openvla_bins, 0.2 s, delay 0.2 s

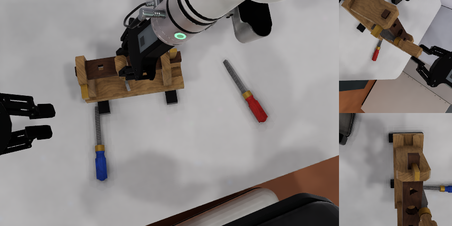R -66 -76 696, -49 24 84, 14 97 -19, 25. L -158 11 579, 89 -7 46, 26 -75 -61, 29. Camera 923, 0 -18 -98

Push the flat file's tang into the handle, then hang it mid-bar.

127 124 129 128 128 128 0 128 128 128 128 128 128 118
